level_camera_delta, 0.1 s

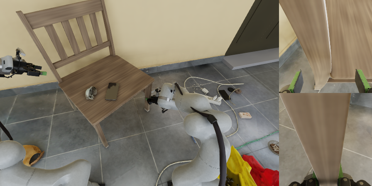R 101 959 793, -61 51 61, 72 3 69, 30. L -622 592 714, 59 58 56, 71 -6 -70, 88. Camera 1146, 2 75 66, 100 -2 0

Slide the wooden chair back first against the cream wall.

R500500500500500500471 L537500463492492503500
